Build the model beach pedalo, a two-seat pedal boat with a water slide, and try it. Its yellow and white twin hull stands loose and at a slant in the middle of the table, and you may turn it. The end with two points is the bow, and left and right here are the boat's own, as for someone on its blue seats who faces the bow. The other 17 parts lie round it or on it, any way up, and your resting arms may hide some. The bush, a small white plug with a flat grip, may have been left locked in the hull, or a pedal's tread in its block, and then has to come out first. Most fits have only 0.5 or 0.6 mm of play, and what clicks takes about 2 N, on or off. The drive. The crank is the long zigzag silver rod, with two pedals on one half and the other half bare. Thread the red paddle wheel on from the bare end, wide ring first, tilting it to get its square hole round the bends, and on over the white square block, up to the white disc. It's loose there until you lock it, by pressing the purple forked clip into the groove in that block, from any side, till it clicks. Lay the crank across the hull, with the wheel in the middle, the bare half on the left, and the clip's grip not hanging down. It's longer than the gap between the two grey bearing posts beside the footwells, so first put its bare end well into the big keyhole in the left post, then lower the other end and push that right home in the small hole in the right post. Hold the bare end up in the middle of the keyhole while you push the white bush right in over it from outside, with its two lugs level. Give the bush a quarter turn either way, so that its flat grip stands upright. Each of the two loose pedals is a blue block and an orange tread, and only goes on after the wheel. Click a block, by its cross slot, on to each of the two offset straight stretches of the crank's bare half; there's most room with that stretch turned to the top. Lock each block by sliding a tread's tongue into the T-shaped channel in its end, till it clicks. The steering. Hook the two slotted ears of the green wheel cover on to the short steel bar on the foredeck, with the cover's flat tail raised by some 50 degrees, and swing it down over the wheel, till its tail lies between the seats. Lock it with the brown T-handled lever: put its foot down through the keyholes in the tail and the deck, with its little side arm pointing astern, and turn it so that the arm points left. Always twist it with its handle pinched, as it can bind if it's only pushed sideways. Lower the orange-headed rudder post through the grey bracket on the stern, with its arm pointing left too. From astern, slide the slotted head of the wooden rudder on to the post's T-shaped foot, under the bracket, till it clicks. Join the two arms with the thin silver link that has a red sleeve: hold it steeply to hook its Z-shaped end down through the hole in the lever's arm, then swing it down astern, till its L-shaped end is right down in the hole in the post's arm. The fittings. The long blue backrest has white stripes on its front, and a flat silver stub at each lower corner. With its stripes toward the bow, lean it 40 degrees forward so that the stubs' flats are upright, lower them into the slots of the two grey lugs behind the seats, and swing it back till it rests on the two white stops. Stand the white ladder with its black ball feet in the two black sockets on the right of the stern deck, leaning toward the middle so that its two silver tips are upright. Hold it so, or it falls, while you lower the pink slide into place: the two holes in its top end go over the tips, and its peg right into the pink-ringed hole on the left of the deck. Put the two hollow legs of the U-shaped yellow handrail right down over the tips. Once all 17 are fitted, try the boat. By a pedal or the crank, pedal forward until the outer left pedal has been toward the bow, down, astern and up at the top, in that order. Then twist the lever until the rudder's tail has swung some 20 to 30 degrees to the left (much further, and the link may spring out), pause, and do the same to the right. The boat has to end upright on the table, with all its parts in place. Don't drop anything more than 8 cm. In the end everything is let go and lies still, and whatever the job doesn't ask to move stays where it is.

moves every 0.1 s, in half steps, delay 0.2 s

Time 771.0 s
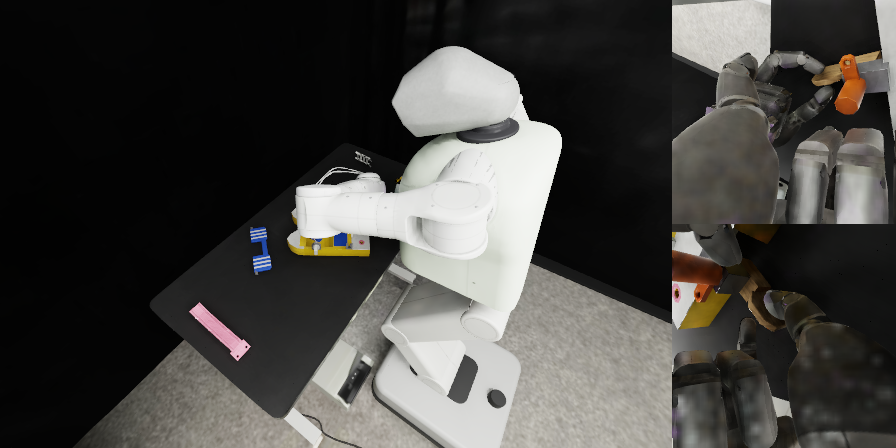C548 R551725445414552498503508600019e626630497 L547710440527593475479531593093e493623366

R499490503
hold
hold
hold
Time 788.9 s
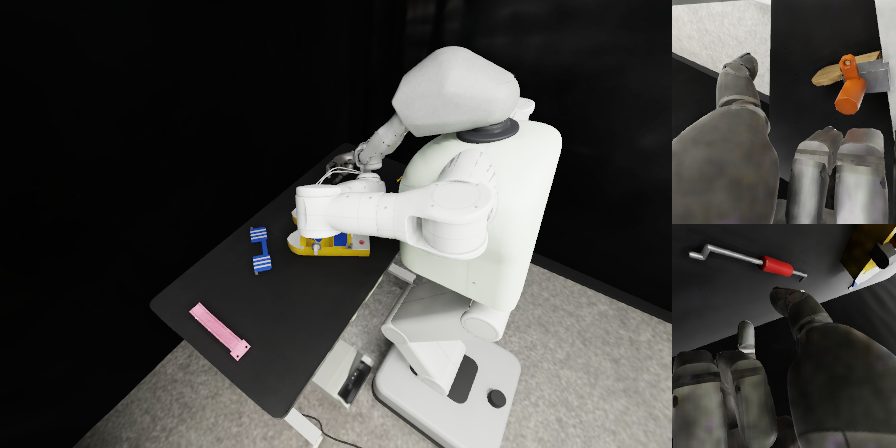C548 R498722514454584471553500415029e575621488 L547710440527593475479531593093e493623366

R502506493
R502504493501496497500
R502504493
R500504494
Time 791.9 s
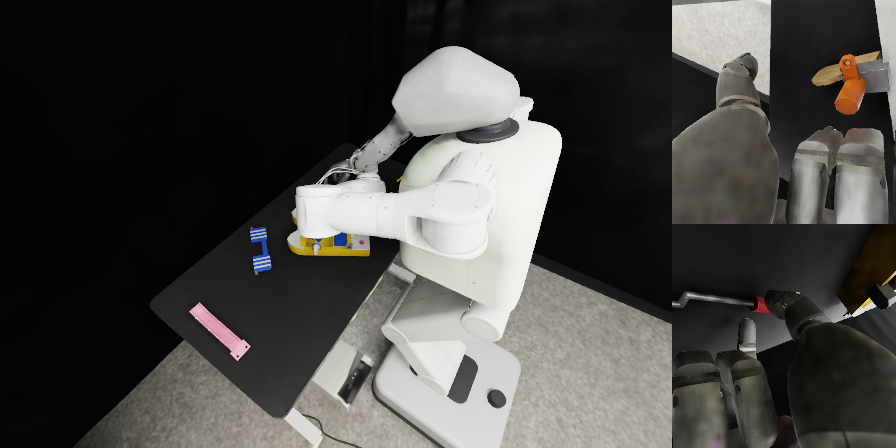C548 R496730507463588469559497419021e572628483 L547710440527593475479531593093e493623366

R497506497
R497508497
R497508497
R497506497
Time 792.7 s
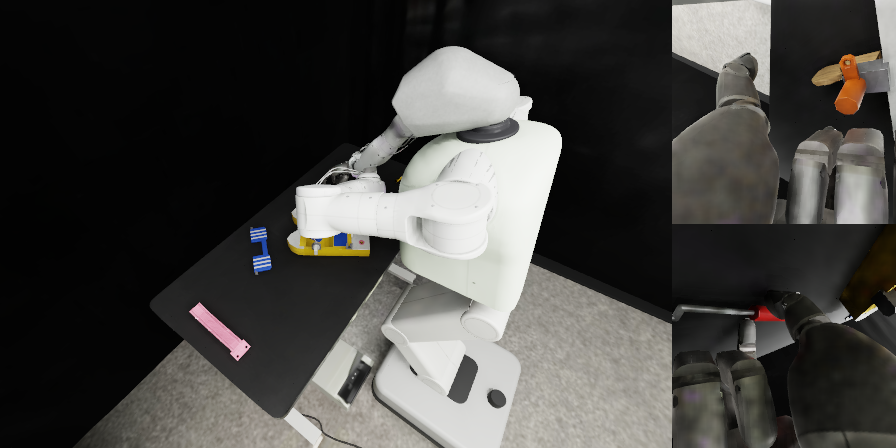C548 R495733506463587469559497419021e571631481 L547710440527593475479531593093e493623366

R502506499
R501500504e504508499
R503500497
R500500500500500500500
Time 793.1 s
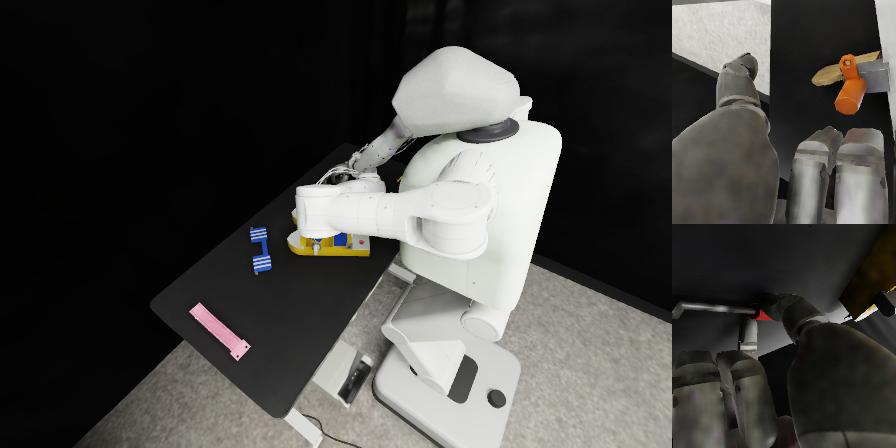C548 R495732506462587469560497420014e571631481 L547710440527593475479531593093e493623366

R500500500
hold
hold
hold
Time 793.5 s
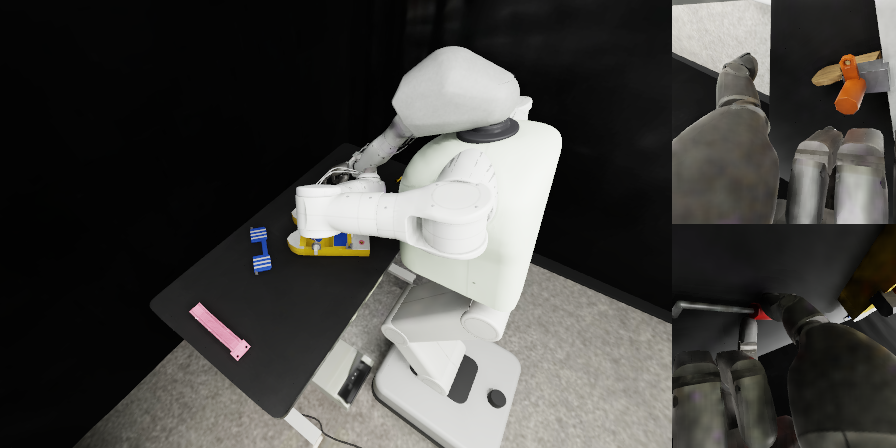C548 R495733506462587469560497420014e571631481 L547710440527593475479531593093e493623366

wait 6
R500500500500500500514
R500500500500500500514
R500500500500500500507
hold
hold
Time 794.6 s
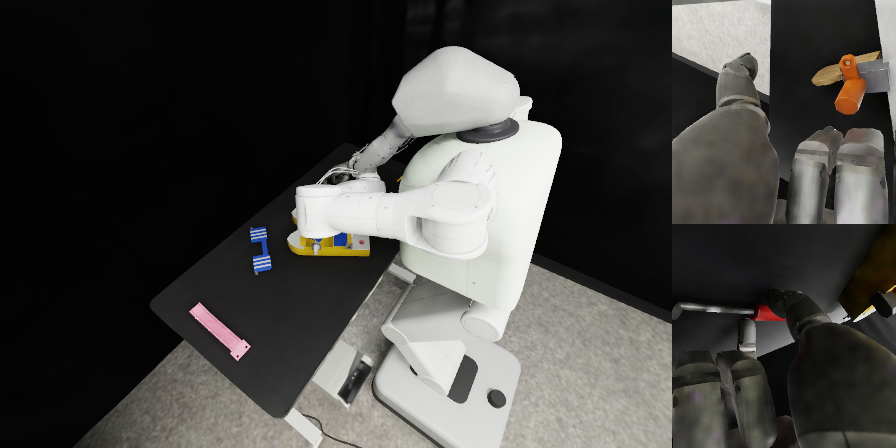C548 R495733506462587469560498420023e571630482 L547710440527593475479531593093e493623366

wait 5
R503488503
R507478506
R505474509
R507476508
R508474510
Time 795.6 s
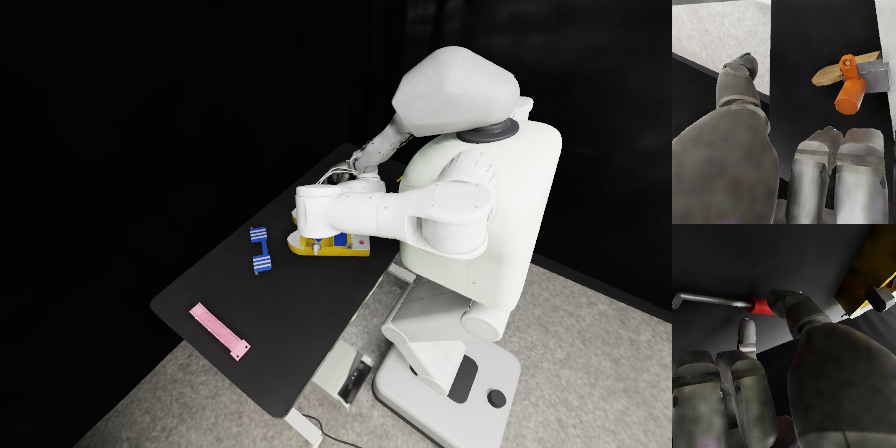C548 R496730506462587469560497420023e572627483 L547710440527593475479531593093e493623366

R505476509
R502486506
R499496503
hold
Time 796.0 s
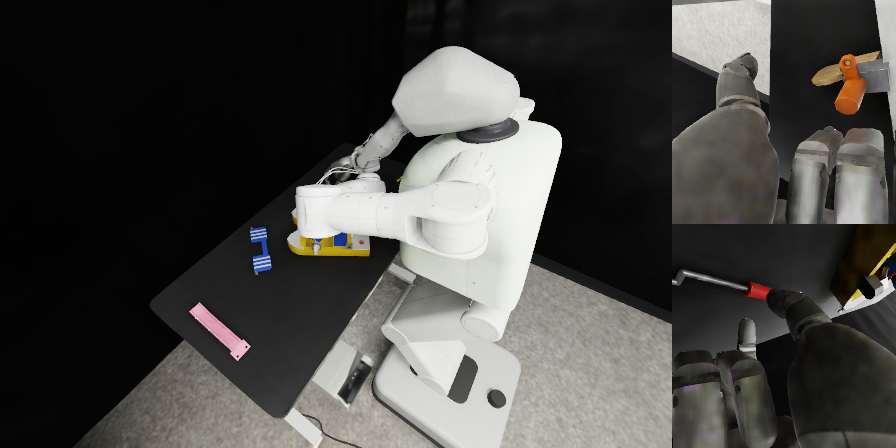C548 R497725508462587469560497420023e572621485 L547710440527593475479531593093e493623366

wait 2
R497498499507502489507
R494496496511502479507
R487492494512500481500
R490496495511500483500
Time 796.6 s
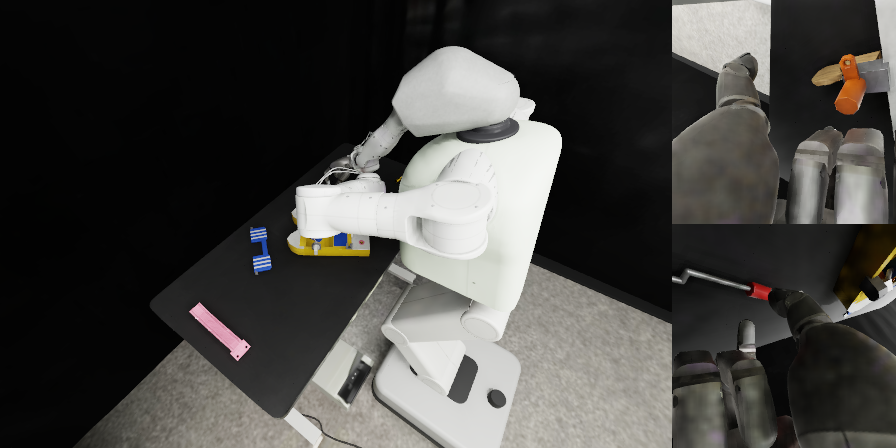C548 R497725508469591473558496419029e570619484 L547710440527593475479531593093e493623366

R492496495511500483500
R493496494511500485500
R494496496508500486500
R492496497508500486500
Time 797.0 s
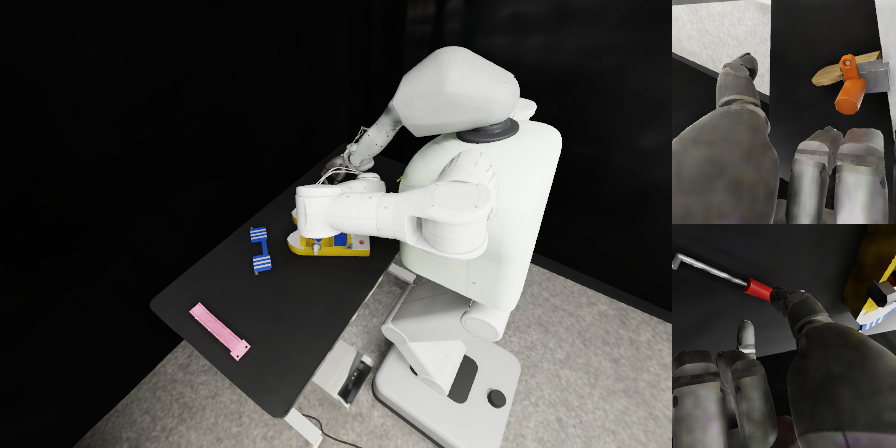C548 R496724507481596481558495418029e564615480 L547710440527593475479531593093e493623366

R492496497510500486500
R492496495510500486500
R492496497510500486500
R495498498505498492500
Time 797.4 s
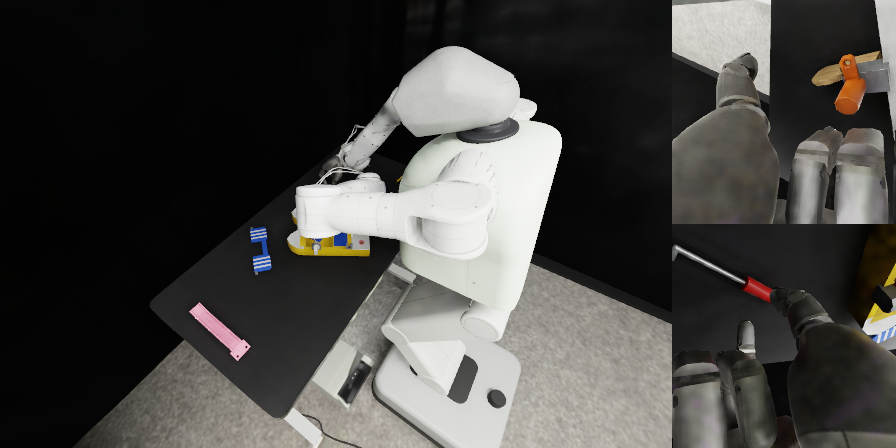C548 R495724506490599486557494418029e561613477 L547710440527593475479531593093e493623366

R495498498505500492500
R497498497508500486500
R493496494510500486500
R492496497510500486500
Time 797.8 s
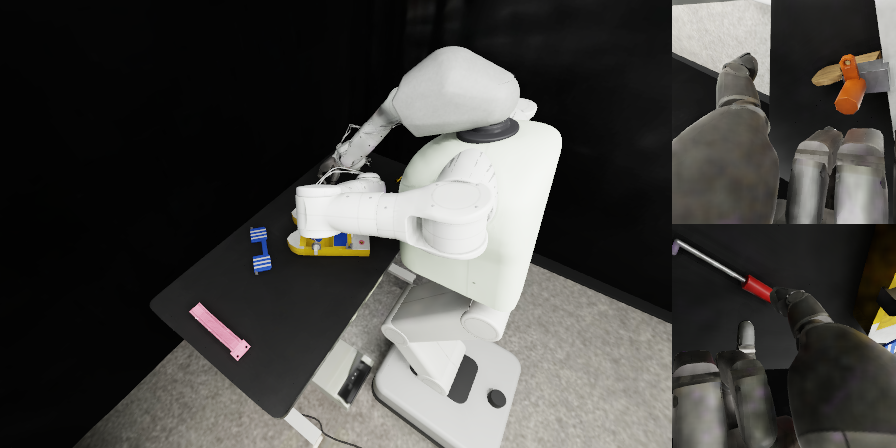C548 R494724505500600492556493418029e558612473 L547710440527593475479531593093e493623366

R495498498507500491500
Re505504507
Re509504512
hold
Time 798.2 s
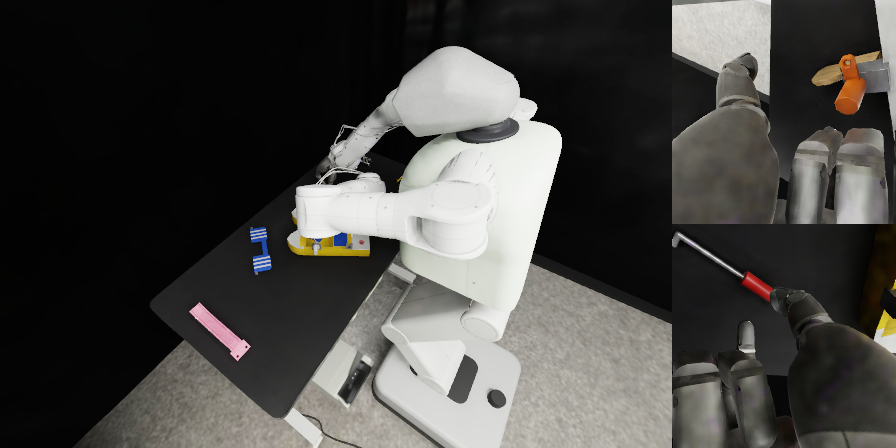C548 R492723505507600497556494417029e556612471 L547710440527593475479531593093e493623366

hold
hold
hold
hold
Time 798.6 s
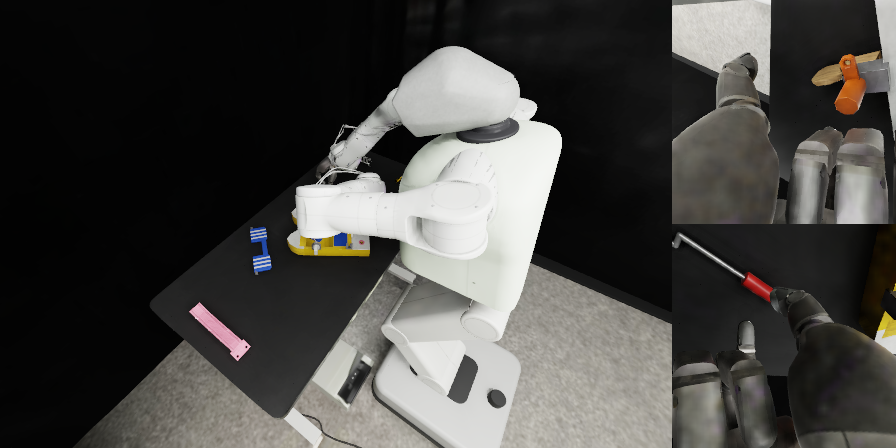C548 R493723505507600497556494417029e557612472 L547710440527593475479531593093e493623366

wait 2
R500508500500500500489
R499516498500498500489
R501518497499498503495
R499516498
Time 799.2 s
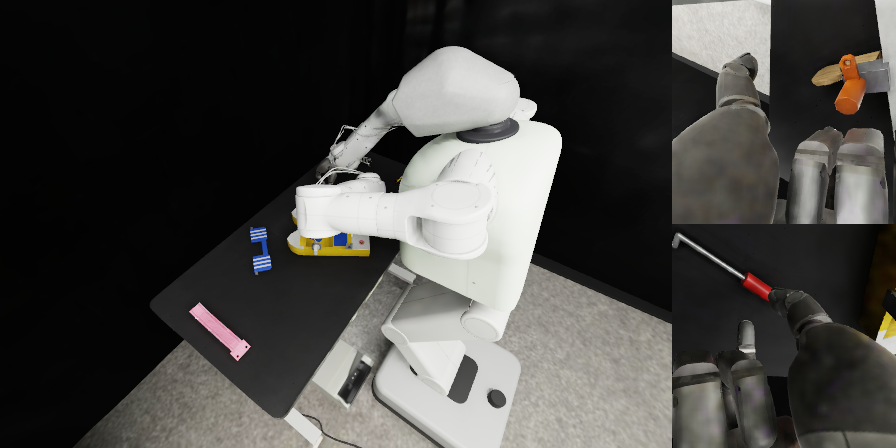C548 R493725505507600497556494417021e557614472 L547710440527593475479531593093e493623366

R500514500
R501514497
R499512498e510514509
R499510498501498502500e511514511
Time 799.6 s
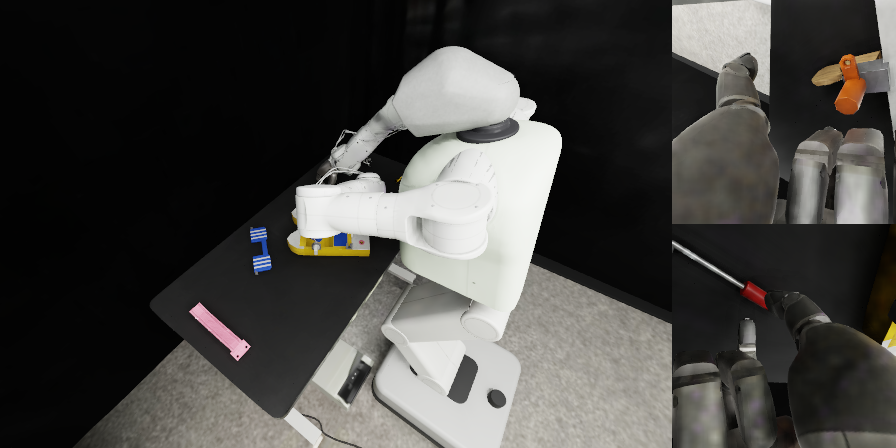C548 R493728505506600497556494417021e558617472 L547710440527593475479531593093e493623366

R503510503
R500508500
R499506498
R499506498
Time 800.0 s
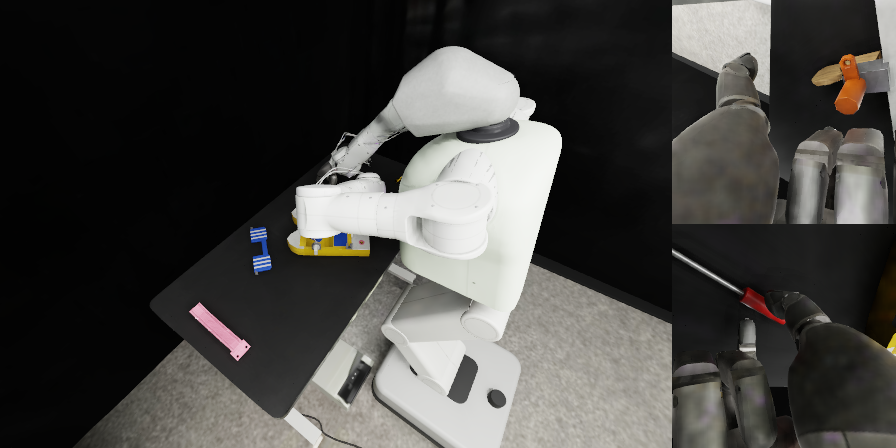C548 R493730505505600497557495418021e559619473 L547710440527593475479531593093e493623366

R499506498
R499506498
R500506500
R500506500e510510509
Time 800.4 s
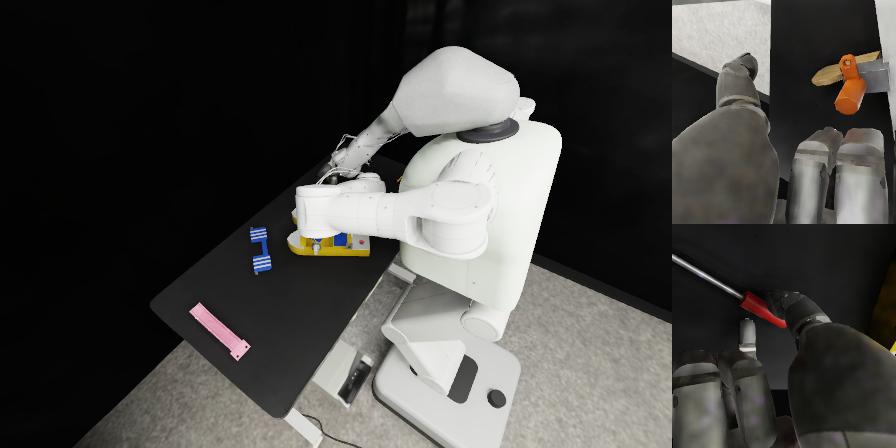C548 R493731505505600497557495418021e559621472 L547710440527593475479531593093e493623366

R499508498e510512509
R503508501
R500506500
R500504500
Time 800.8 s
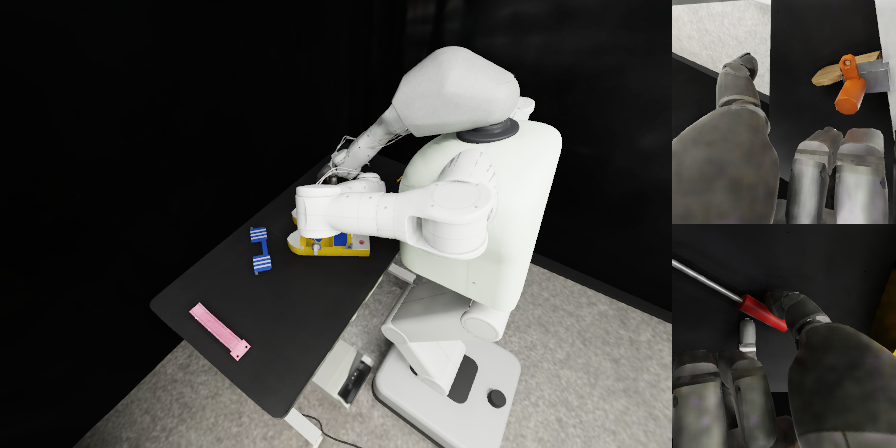C548 R493732504505600497557495418021e560623473 L547710440527593475479531593093e493623366

R502506499500500500493
R502506499500500500493
R502506499
R501502497
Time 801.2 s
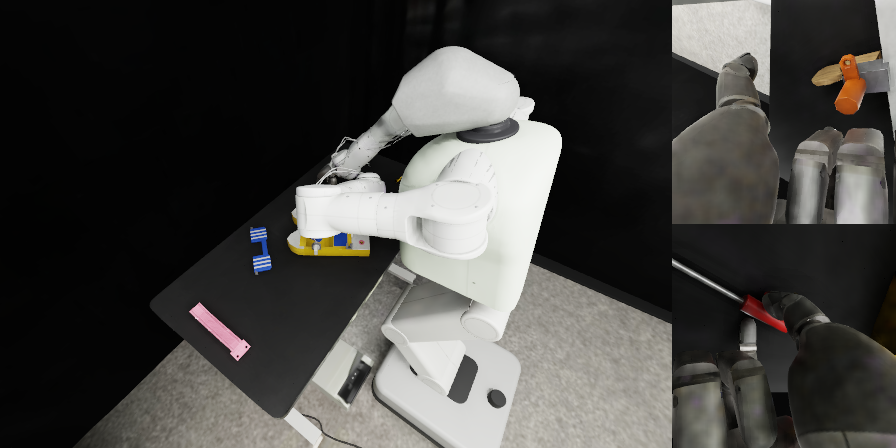C548 R492733505504600498557496418014e560624473 L547710440527593475479531593093e493623366

R503502497
R503502497
hold
hold
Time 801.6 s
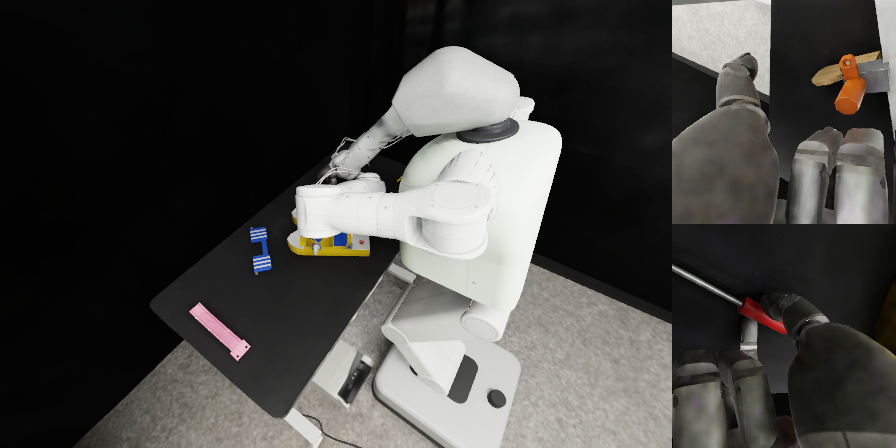C548 R492733505504600498557496418014e560624473 L547710440527593475479531593093e493623366

R502502499500500500494
R502502499500500500494
hold
hold
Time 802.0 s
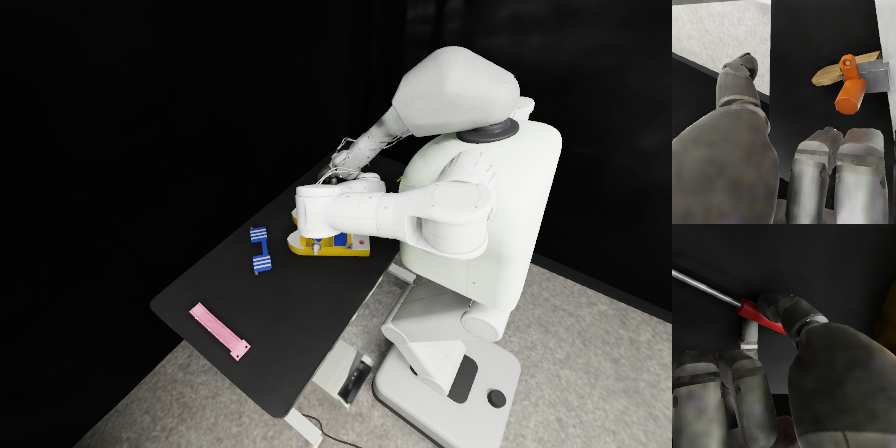C548 R493733505504600498557496418009e560624473 L547710440527593475479531593093e493623366

hold
R500496500
R500494500
R500486500500500500494
R499478503500500500494
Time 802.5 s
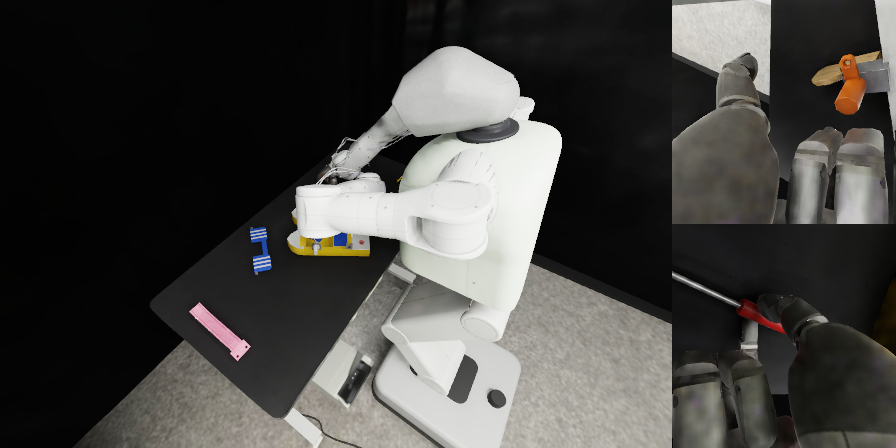C548 R493733504505600497557495418009e560623473 L547710440527593475479531593093e493623366

R496472506501500502494
R498470505
R497480503
R495490504
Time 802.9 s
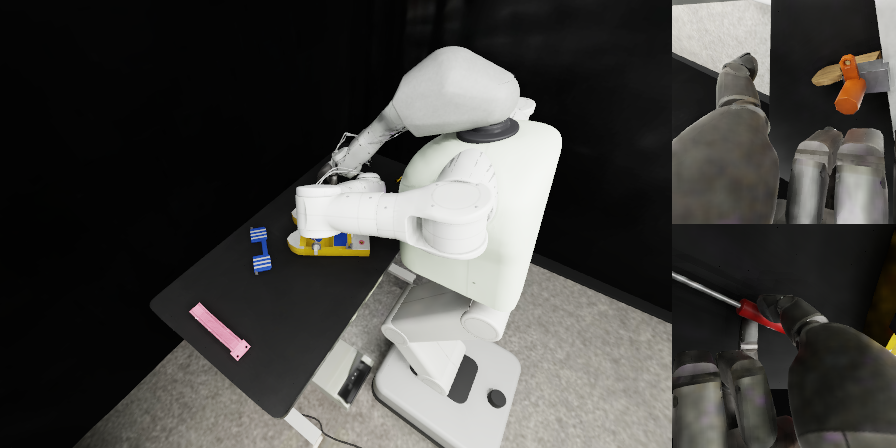C548 R493729504505600497557494418009e560619474 L547710440527593475479531593093e493623366

R497496503
R499498503
hold
R497498503
R499498503
hold
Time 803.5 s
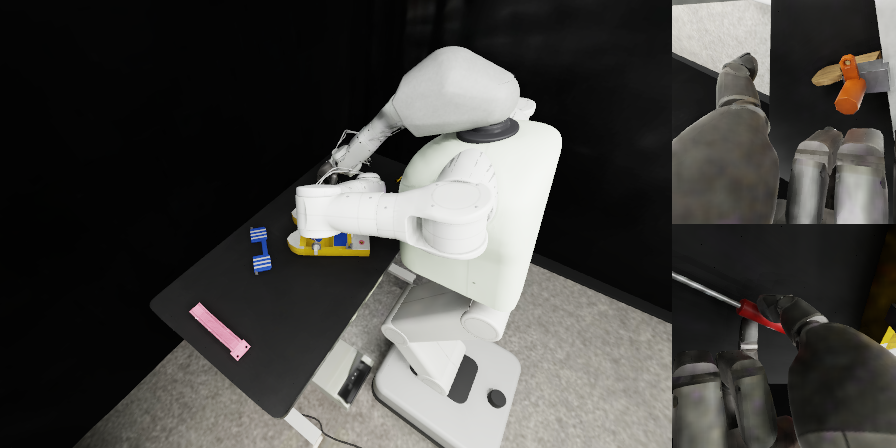C548 R493728504504600497557495418009e560617475 L547710440527593475479531593093e493623366

hold
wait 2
L491494499499496498500
L481486496501494497500
L476484494501494497500
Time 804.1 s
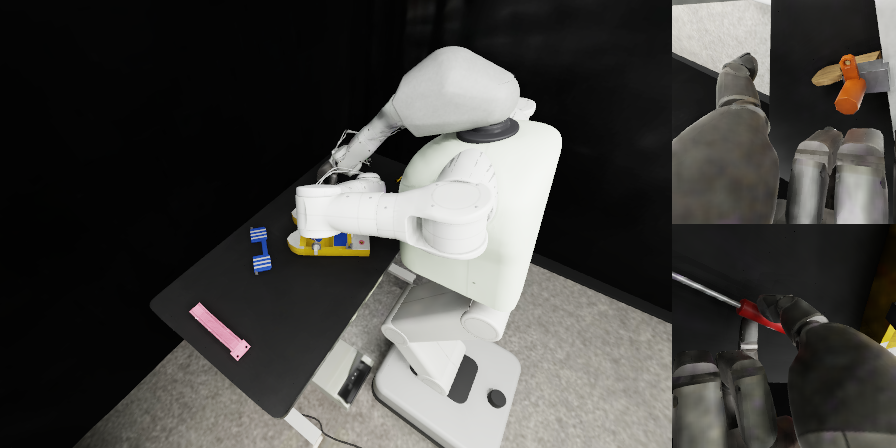C548 R493728504504600497557495418009e560617475 L546710440528593475478531592093e493622365

L476484494501494497500
L476484494501494497500
L477484496501494497500
L477482496500494496500
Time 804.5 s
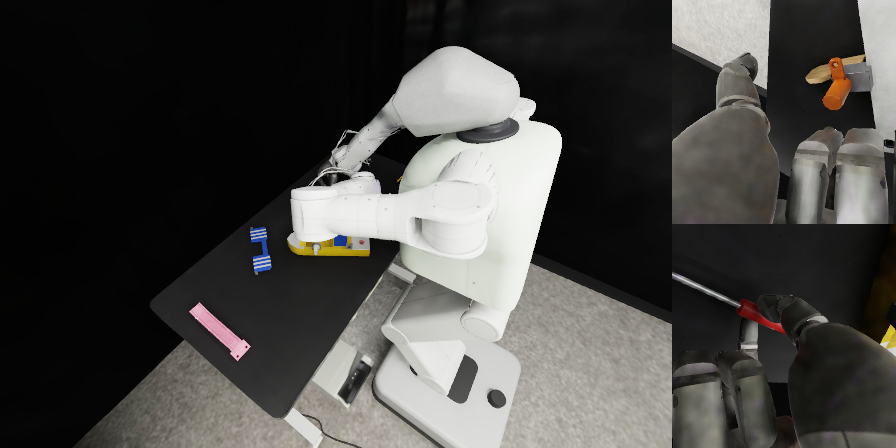C548 R493728504504600497557495418009e560617475 L542707439531592477475531592093e491621362

L481486496501496497500
L480488497501494497500
L478486498502494495500
Re507504508 L475484497502492495500
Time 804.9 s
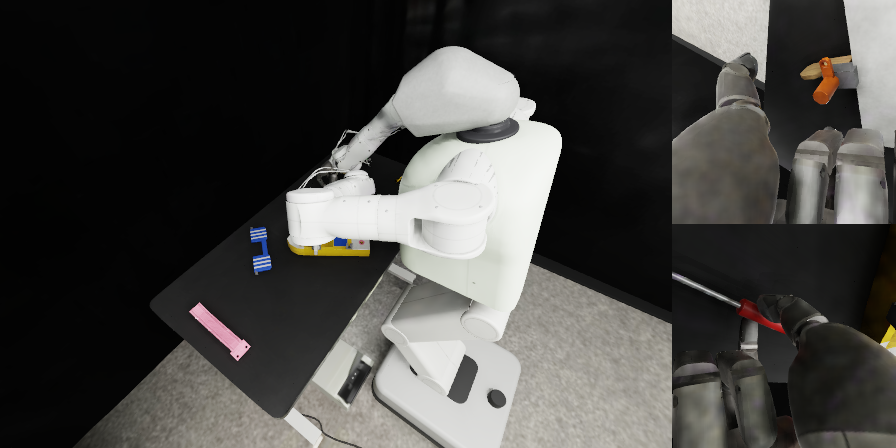C548 R493728504504600497557495418009e560617475 L537703438534592479472531591093e489619357

Re508504510 L475484497501492497500
R500500500 L476484498501494497500
L478484498501494497500
L477484496500492496500
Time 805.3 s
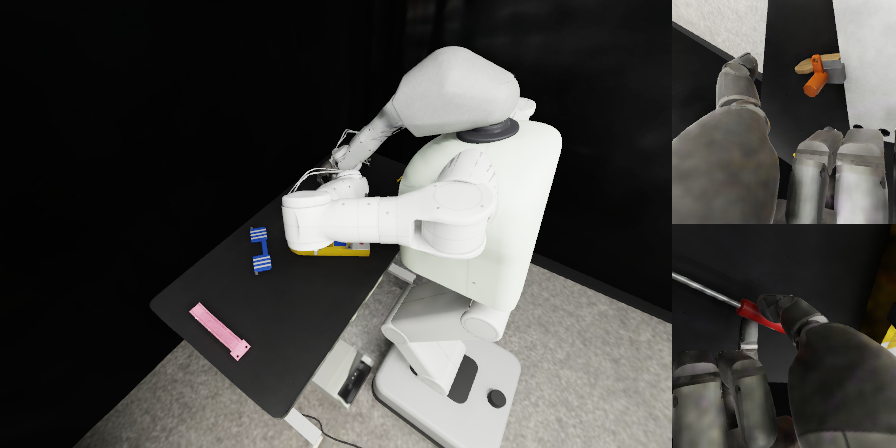C548 R493728505504600497557495418009e561618476 L532700437538591482468531590093e488617353

L481488496501494497500
L481490501503494497500
L477488507502492495500
L475486507502490495500
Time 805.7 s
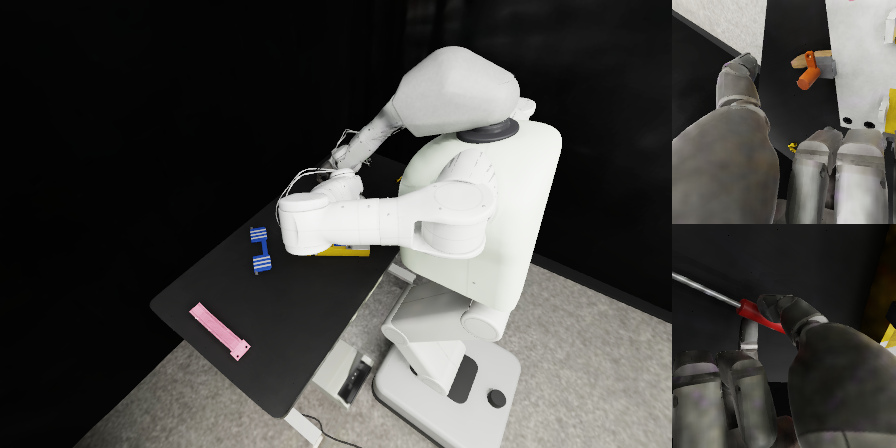C548 R493727504504600497557495418009e561618476 L528697437541590485465530589093e487616349

L476486505502492495500
L474488505502492495500
L474488505500490496500
L476486505500490496500
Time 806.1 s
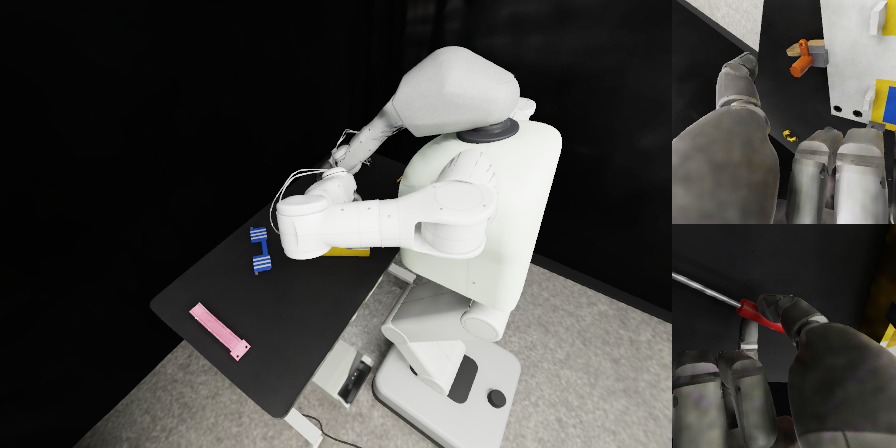C548 R493727504504600497557495418009e561618476 L523695438545589489460530587093e487615347

L476488509502490495500
L477490513502490495500
L477492513502490495500
L477492513502490495500
